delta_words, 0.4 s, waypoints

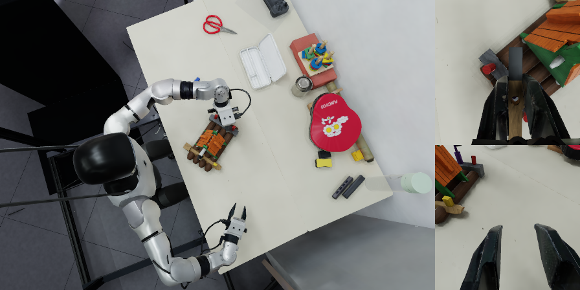R 83 920 -62, 28 37 89, 95 0 -30, 30. L 32 924 262, 14 87 -48, -96 -1 -28, 13. Camera 1040, 0 98 19, 100 0 0

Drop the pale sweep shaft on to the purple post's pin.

R tipaway 0 open 1 L right 1 down 5 tipaway 1 close 13
